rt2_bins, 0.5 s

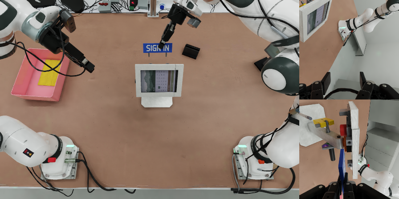R 423 -20 363, -61 46 -64, -72 0 69, 7. L 228 236 490, -48 -75 -45, -35 -31 89, 59. Camera -96 30 1036, 36 0 -93, 0 -100 0

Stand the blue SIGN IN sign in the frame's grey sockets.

0 128 128 128 128 128 128 255 128 128 128 128 128 128 88
